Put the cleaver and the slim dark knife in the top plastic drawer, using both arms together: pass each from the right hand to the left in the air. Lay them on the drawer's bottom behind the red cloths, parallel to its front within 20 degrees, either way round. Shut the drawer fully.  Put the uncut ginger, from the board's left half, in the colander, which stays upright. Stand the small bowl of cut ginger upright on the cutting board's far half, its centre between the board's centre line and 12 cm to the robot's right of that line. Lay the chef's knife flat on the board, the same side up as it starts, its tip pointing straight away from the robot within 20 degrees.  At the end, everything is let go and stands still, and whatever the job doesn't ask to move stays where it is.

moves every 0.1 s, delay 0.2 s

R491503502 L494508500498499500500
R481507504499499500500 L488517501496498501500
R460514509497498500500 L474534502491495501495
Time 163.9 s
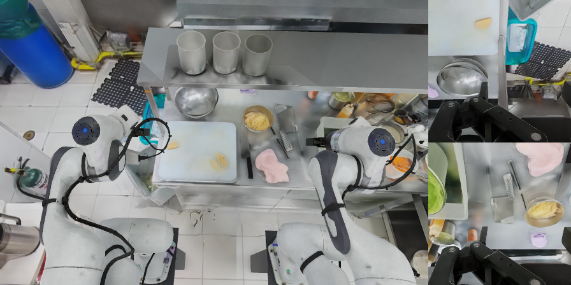C562 R606709360502589546400500504088e588663212 L431705369501587549400500503088e436662219

R442520513496498500500 L462548504488493503495
R425526518495497500500 L449562506484491504491
R416530521494497500500 L442571509482491505500
R412533523493497501500 L438576511481491505492
R411534525492497501500 L437578512480491505500
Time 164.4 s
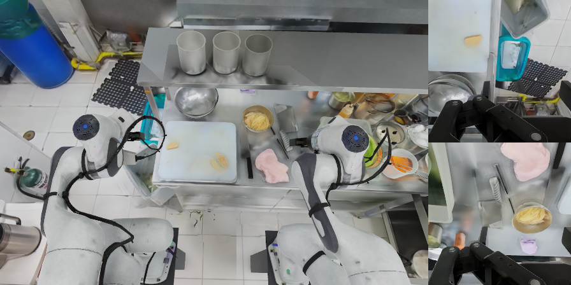C562 R590715362502590543400502500088e590660215 L421719368498593538400500496081e438655226

R410533526492497501500 L436578511480491505492
R409531527491497502500 L434576511480491506500
R407531528491497502500 L432573509481492506492
R406531528491496502500 L431573507481492506500
R405532528491496502500 L429571502483493505492
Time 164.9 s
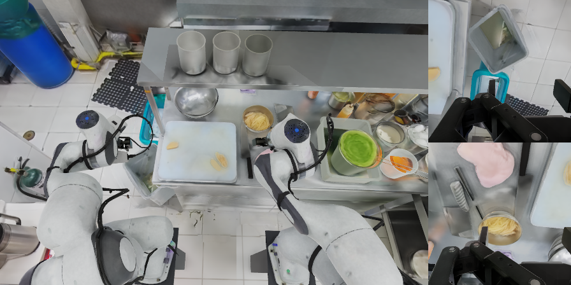C562 R558727368502593536400504494088e590648232 L401749369492599514401494485071e438640255

R403533527491497503500 L428571497485494505500
R404533527491497503500 L426568490487495505493
R407532529491497501500 L426566484489497505500
R410533532492497500500 L425562477492500505494
R410533534492497501500 L425559472494501505500
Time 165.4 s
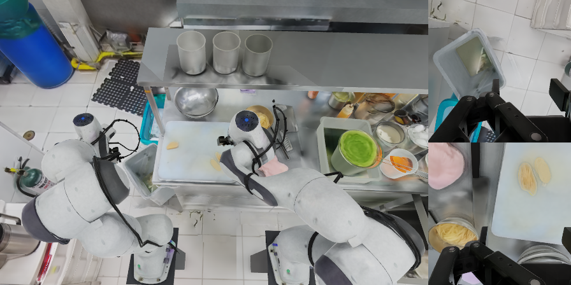C562 R524739374499596527401502488088e582638260 L378775366488599493404487476061e430637290

R410536534491497501500 L425554466496503504494
R410538534491498501500 L426551461498504503500
R411542534491498501500 L428547456500506503494
R411545533491498501500 L429544453502506502500
R413550533491498500500 L431542451504506501495
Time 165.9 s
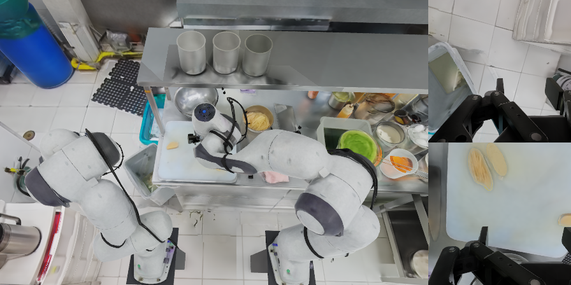C562 R493751383499598520402502482088e575641295 L352797353484598487404482478054e418646310

R417554536492498499500 L433541451505506501500
R426552536494498499500 L434541452506506501495
R433549535495499499500 L434541452507506501500
R449538529496500499500 L439539457506506501500
R462526524 L443536462506506501500
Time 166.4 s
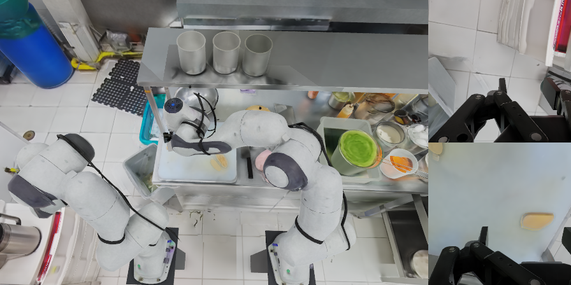C562 R464770392497600509403499477088e561661324 L327812331482598492403481484048e398657312

R477512518 L456528475505505501500
R489502514 L466521486504504501500
R496496509 L479512498503504501500
R500494507501498498500 L488505505502503501500
R500495505501498498500 L494500508501503501500
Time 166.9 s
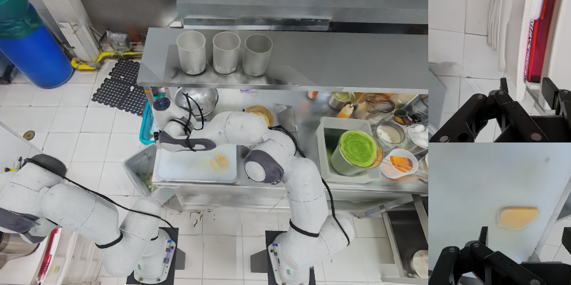C562 R452780397497600506403498478088e551677332 L310824315482598498403482487046e380668301

R500496504501498498500 L497498507501503501500
R499498503 L498498505
R499500502 L498498503
R499502501 L498499502
R499502501 L498499501
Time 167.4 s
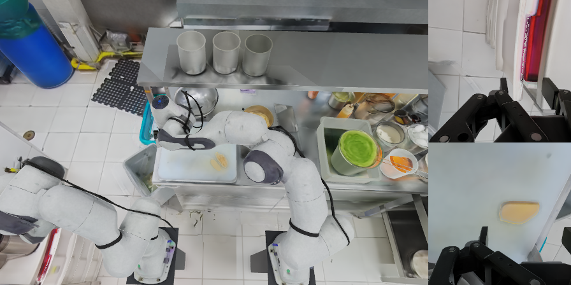C562 R452778398498600506403500477088e551677332 L308825317481598499402481488046e378669300

R500502501
hold
hold
hold
hold
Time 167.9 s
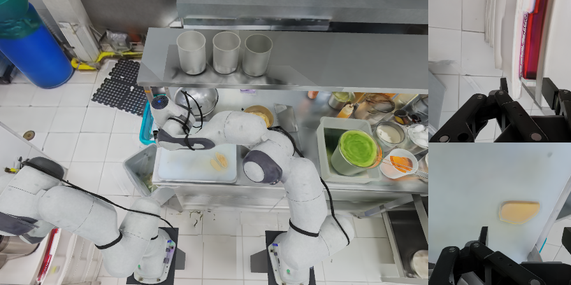C562 R452779399498600506403500476088e550678332 L308824317481598500402481489046e378670299

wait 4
R499509500 L498510500
R498519500500501500500 L496520500
R496534501 L493531500
R494546503501502500500 L490540500
R493547504 L489539499
R492542505501503502500 L489534499
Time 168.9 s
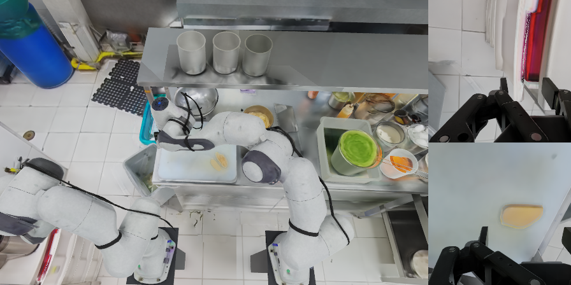C562 R453783398500600506403501476088e549680333 L308828317481598500402481490046e376672300

R493529505501503502500 L490527499
R494517505501503502500 L491522499
R495508505501503502500 L493517499
R495503504502503502500 L495514499
R495501504502503502500 L496511499
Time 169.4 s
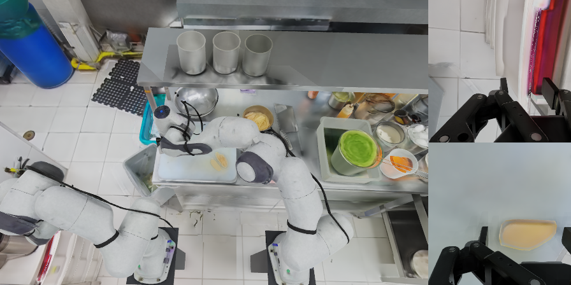C562 R452796399500600505403501476088e546687335 L305839317481598501402481490046e370682301

R496502503502503501500 L497509499
R496502502501503501500 L497506499
R496502502501503501500 L497505498
R497502502501503501500 L498504498
R497502502 L498503498
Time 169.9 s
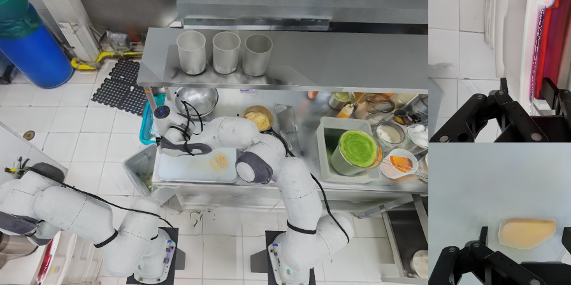C562 R452796399499600506403501476088e546687335 L305843317481598501402481490046e369685302

R498502501501501501460 L498502498500499500460
R498502501501501501460 L498502498500499500460
R499501501500500500460 L498502498500499500460
R501502499500500500460 L501503499500499500469
R501504498499500500460 L502504499499499499473
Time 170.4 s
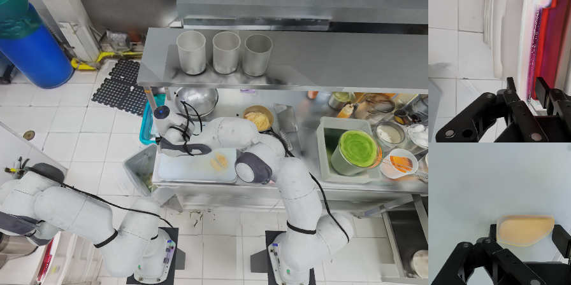C562 R451796400498600507402500478068e546687335 L304842317481598501402481490029e369686302

R501503498499500500460 L502504499499499499473
R501503498499500500460 L502504499499499499473
R501503498 L502504499
R501503498 L502504499
R501503498 L502504499
R501503498 L502504499
R501503498 L502504499
R501503498 L502504499
R503495497 L502504499
R504486496 L502504499
R507472494 L502504499
R510457492 L502504499
R512450491 L502504499
R514447488 L502504499
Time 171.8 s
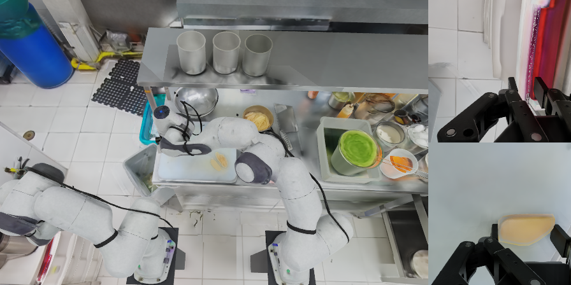C562 R450796400498600507402500478066e546687335 L304842317480598501402481490027e369686301

R514456487 L502504499
R513467487 L502504499
R511477488 L502504499
R509482489 L502504499
R508483490 L502504499
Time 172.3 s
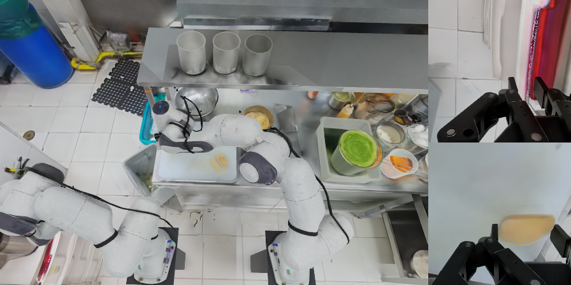C562 R451786400498600509402500478066e548681333 L304842317480598501402481490027e369686301

R508482492 L502504499
R506484494 L502504499
R504489497 L502504499
R502495498 L502504499
L502504499
